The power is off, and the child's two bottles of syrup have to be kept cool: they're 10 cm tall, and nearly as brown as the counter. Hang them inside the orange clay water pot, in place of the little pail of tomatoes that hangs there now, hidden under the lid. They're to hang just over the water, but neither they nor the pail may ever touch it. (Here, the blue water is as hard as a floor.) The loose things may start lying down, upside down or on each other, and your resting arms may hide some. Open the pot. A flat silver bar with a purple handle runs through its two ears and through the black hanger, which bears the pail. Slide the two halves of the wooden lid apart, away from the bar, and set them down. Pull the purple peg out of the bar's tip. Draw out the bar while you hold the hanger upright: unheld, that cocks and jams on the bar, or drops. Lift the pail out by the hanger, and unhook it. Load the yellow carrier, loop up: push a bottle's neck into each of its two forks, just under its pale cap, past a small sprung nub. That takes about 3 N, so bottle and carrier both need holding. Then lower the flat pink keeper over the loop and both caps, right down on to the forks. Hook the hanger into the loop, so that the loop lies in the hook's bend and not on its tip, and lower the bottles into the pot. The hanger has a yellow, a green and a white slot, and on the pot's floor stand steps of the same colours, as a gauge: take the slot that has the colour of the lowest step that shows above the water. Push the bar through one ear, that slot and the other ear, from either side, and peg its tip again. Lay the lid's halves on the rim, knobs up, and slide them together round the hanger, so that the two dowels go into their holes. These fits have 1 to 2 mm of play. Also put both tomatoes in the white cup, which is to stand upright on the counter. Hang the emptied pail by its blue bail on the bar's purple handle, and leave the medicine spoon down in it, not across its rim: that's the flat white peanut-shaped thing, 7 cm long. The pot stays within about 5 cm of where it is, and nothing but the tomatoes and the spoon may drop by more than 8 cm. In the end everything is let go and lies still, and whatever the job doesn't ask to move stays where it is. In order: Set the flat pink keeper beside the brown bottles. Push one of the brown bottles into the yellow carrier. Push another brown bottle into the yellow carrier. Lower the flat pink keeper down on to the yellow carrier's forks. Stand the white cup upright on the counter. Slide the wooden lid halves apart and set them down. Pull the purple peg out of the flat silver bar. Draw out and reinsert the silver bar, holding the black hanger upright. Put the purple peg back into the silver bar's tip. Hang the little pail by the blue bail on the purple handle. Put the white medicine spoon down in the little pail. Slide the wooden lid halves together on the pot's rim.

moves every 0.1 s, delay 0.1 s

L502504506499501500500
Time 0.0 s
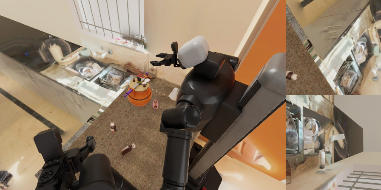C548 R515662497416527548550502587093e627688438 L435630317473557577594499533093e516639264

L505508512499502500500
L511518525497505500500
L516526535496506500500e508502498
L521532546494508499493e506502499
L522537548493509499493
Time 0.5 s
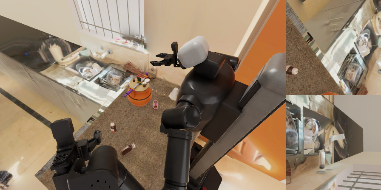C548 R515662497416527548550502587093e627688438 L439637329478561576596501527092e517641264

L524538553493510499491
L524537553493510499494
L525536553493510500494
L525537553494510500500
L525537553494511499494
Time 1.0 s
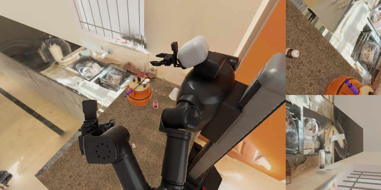C548 R515662497416527548550502587093e627688438 L450656355490570571599503512082e512643267

L525537553493510499495
L527536551493509499493
L531535549494509499495e465485516
L533535546494508500495e465479517
L533535543494507500500
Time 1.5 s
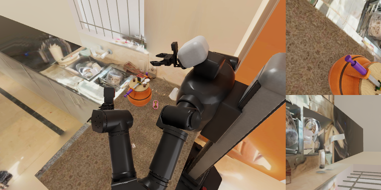C548 R515662497416527548550502587093e627688438 L463674382500577564600502497073e496637275

L537535541495505499500
L538536537494503499500
L541537532494502499500
L541542525492501500500
L548544524492502499500
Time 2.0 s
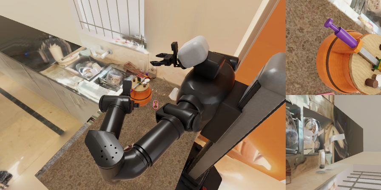C548 R515662497416527548550502587093e627688438 L481689405503579561600502493071e477607291

L554541527494503499500
L553537530495502499500
L554536532495502499500
L552534534496502499500
L553533534497502499500e500532576
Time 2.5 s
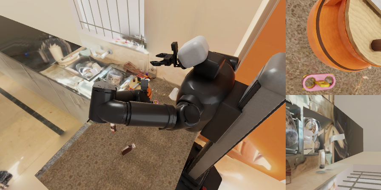C548 R515662497416527548550502587093e627688438 L504708421503585553600501492071e466596333

L547530531e506534565
L544527529498501499500
L531519520
L521511514
L509506506
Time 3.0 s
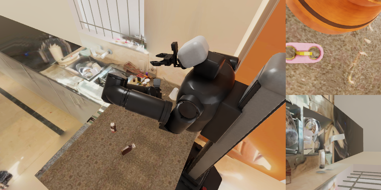C548 R515662497416527548550502587093e627688438 L523720434504586550600500491071e468609361

L503502502
hold
hold
L500505504
L501510506
L502520510499500500492
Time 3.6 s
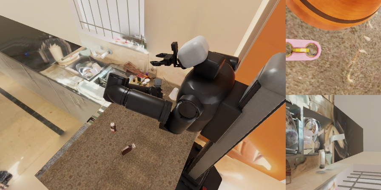C548 R515662497416527548550502587093e627688438 L525723436504586550600500491071e470612365

L502528513499501500492
L502532515500501500488
L502532514500500500492e506532509
L502525510499500500493e504528503
L502516508
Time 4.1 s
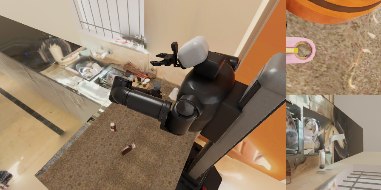C548 R515662497416527548550502587093e627688438 L525736443504587550600501490059e472621370

L502506506500500499460
L500502503501500500460
L500500501501500500460
L500500500500500500460
L500501499499500500460
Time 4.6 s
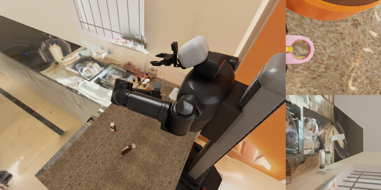C548 R515662497416527548550502587093e627688438 L526739445505586550600500490042e473625371

L500501499500500500460
hold
hold
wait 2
L500494499
L500488499
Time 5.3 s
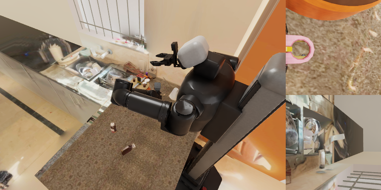C548 R515662497416527548550502587093e628687438 L526739444505586550600500490043e473625371

L499476502
Re512494510 L499468504
R504504497e524492507 L500463505e493485488
R509511496500499499500 L500462504e493486487
R518519487500497500492 L507473490501506499490
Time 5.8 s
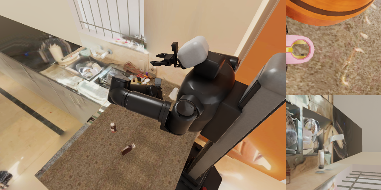C548 R516662496416526547550502587093e634685438 L526727443505587549600500490043e471619367

R525525481501495501492 L513484476502512500490
R534539474500494500486 L516500457501517500490
R539544471500494500489 L518510447501519499490
R542550469499494499485 L504514446500513499490
R543551470498494499490e545450457 L492513449499508500490
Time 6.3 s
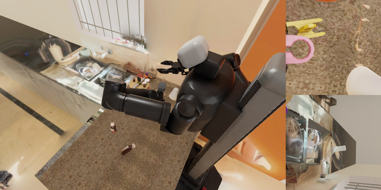C548 R530674485410520539540500592078e662672420 L532723427518585549594500466043e466615355

R541549471497494499486e532456467 L473510455499500500490
R538548471497494498490 L462509458499494500490e491503433
R528545470497495496487 L452508460499491500490e497503426
R519543469497495494491 L452507461499490499490
R505538466497494491494 L449507463499489500490
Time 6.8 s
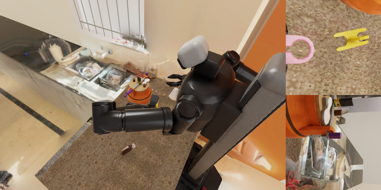C548 R546696469407524527527499596059e675655406 L516729404516586549595500469043e463616326

R496537465496494488500 L450507462499489501490
R483532463496493486500 L449507462500489501490
R475530461495493483500 L449507463500489500490e535515428
R471521465496493486500 L456507469499491500490
R471514468497494489500 L464505477500492501490
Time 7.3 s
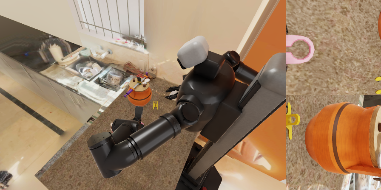C548 R543718450416553513515500599055e675657412 L493733384508587549599499484043e474618293

R479509479498496493500 L477508488501495501490
R483501486499497497500 L487513494501496500490
R492501494 L494515497
R494497497 L498516497
R498498500 L500509498499501500519
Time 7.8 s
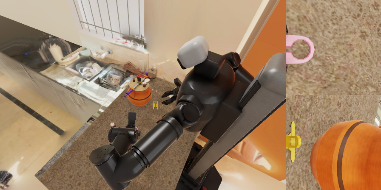C548 R536723442422563507509501600055e667667419 L484738380504586551600500492043e479621286

L500504498499501500519
L499500500500500500516
L499500501500500500507
hold
hold
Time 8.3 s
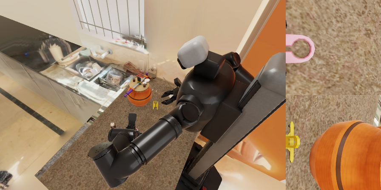C548 R536723442422562507510501600055e667667419 L484740379505587550600500491059e477621288

L499499501
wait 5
L500494499
L499489499
L496478497503500499500
L492469495504500499500
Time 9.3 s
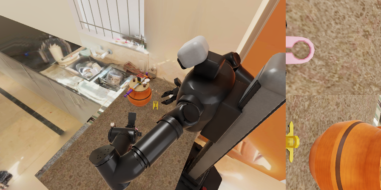C548 R536723442422562507510501600055e668667419 L484737378505587549599500489059e482623284

L472470496514496499507
L453475490521497499507
L446488474521495497511
L443490474522496498508
L448498480523497498508
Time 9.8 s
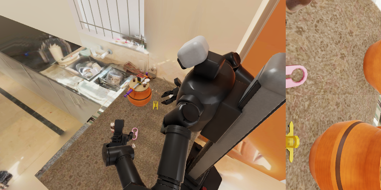C548 R536723442422562507510501600055e668667419 L467723373508567573599500490069e508638267

L454505487524498497505
L465514493522499497500
L471520499521499497500
L481515504516499497500e502556540
L486510506510499498500
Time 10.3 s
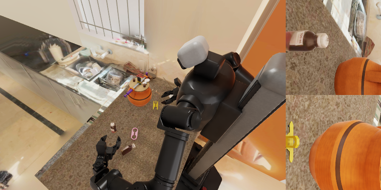C548 R536723442422562507510501600055e668667419 L449726369510532594599500490075e508658278

L492502503505499500500
L496502501
hold
hold
hold
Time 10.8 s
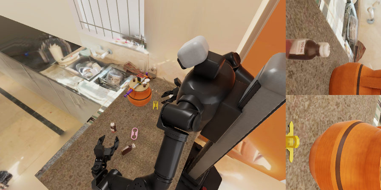C548 R536723442422562507510501600055e667668419 L446727370509526596600500491075e508666285

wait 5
R495504500 L501501506
R489508501 L501503511
R480516501500500500488 L503505522500501500496
R473521502500500501488 L503507529
R476518501500500501487 L503507533501500500493
R483512500500501500493 L503507533501500500494
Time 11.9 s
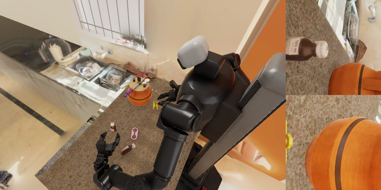C548 R528729443422562507510501600045e661674421 L446730379509526596600500491072e507669288

R491505499500500500460 L503505526500500500495
R496502498499500500460 L502503518
R499500499499500500469 L501501508500500500460
R500501498500500500478 L501500503500500500460
R500501499500500500478 L500500500500500500460
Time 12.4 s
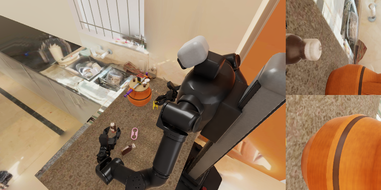C548 R524731443422562508510501599022e657677422 L447732388509526596600500491049e507672292

R500501498500500500478 L500500500500500500461
L500500500500500500461
L500500500500500500461
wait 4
R501494500 L500493500
R501488500 L500486500
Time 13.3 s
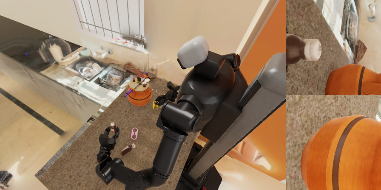C548 R524731443422562508510500599022e657677422 L448732389509526596600499491040e507672292

R501475496498498500490 L514483511500504501490
R501466491496496500490 L529484523500508501490
R503466471487488499490 L546489534501511500490
R507472453479480497490 L554493539501513500490
R494465457478483502490 L556498542501515500490e506515515
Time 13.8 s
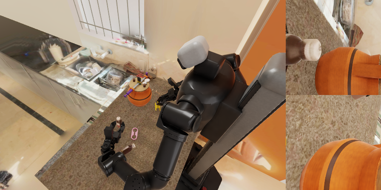C548 R528722431425565486497518598022e655678424 L461726399519527594598499480040e507670290

R479456463479488507490 L554499545502516500490e505520524
R466452467482492510490 L548500544502515500490
R460453473485495511490e460519500 L545503542502515500490
R453453477488498512490e457517499 L537503536501510500490
R449456483491500512490 L532503531501505500490
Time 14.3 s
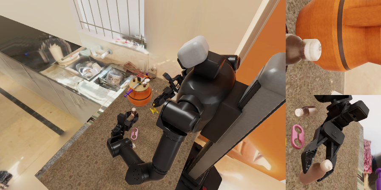C548 R515701411424545453476548584023e639686426 L486729419543526586589499455040e508678301

R449476482506500507490 L524500522e510510511
R451496481520501502490 L518499516e510508508
R479514489529498500490e478499539 L507498508
R505528502533495498490e500491552 L501498503
R511535510528496496490
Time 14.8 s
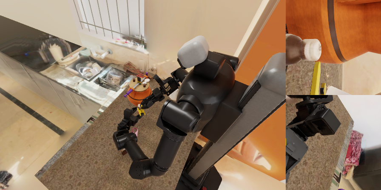C548 R497699406421551466474523594023e620690432 L495730427546525585588500452040e511682306

R503525504520497497490
R495516499510498498490
R489508497503498500490e489498510
R491501499e493498507
R497500501
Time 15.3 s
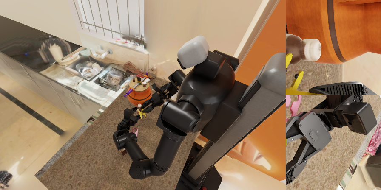C548 R497710407425561477471501596023e618688442 L495730428546525585588500452040e511682306

R499498501
R499498501
R499498501
R499498501
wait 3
L501500496
L501501492
L501502488
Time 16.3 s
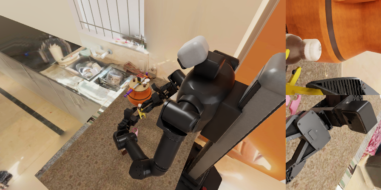C548 R496710407424561477471501596023e618687443 L496729427546525585588500452040e511681305

L500502487
L501501487
L501501488
L501501488
L503502487
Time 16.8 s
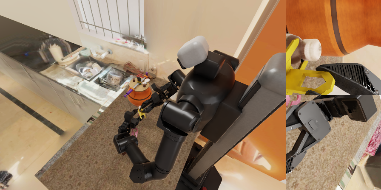C548 R496710407425561476471501596023e618687443 L496729422546525585588500453040e512680301

R500500502 L504502487
R500500502 L504502488
L502501493
L501501497
L500501498
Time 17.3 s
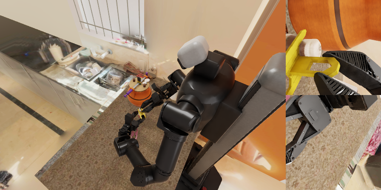C548 R496710407424561477471500596023e618687443 L498729418546525585588500453040e513679298

L500501498
L500501497
L500501497
L501502498
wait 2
L500501499499500500524
L500501499499500500524
L500500500500500500521
L499501500500500500509
hold
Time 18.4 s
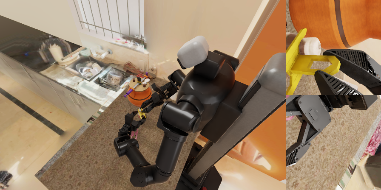C548 R496710407424561477471501596023e618687443 L498730417546525585588500452062e513678298

hold
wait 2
L497500495
L494500489
L486500474498500501510
L481499462496500503509
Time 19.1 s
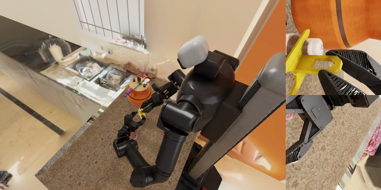C548 R496710407424561477471501596023e618687443 L496729415546525585588500452064e512676295

L479494450487503512508
L481489443478507520500
L482482442475509525500
L485482441474509525500e478424463
L489484444473510524500e491440475
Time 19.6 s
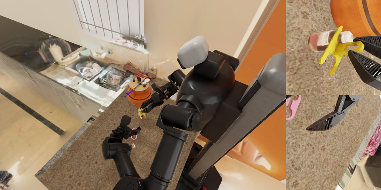C548 R496710407424561477471501596023e618687443 L486726388539563567583508445073e502652277

L488484448474510524500
L490486455475511524500
L492489460475510524500
L497492467475511523500
L500495471475512522500
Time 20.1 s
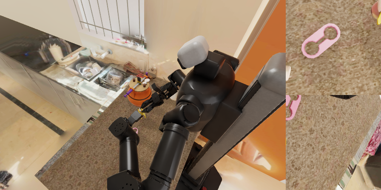C548 R496710407424561477471501596023e618687443 L478721362508597521569510428073e497632272

L503498475477512519500
L508501477479511515500
L508503483485508509500
L508504489491506505500
L503502494495502502500
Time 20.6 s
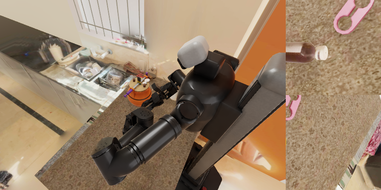C548 R496710407424561477471501596023e618687443 L476719351479597489555502417073e475621291

L505502497
hold
hold
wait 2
L499506499
L497511498
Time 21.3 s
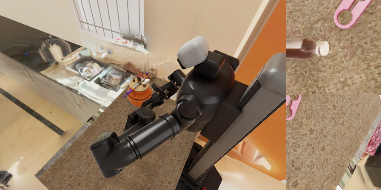C548 R496710407424561477471501596023e618687443 L477720350478597486554500416073e473621295

L495522497
L493530496500499500500
L492533494500499500491
L492533495500499500491
L494525495499499500491
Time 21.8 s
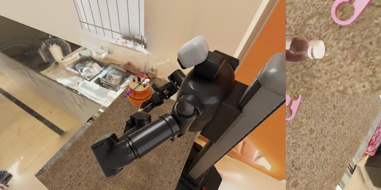C548 R496710407424561477471501596023e618687443 L474733348478597486555500417069e472625297

L496517498
L498508500500500500460e502506499
L500503500500500500460e503504496
L500501499500500500460
L500501499500500500460
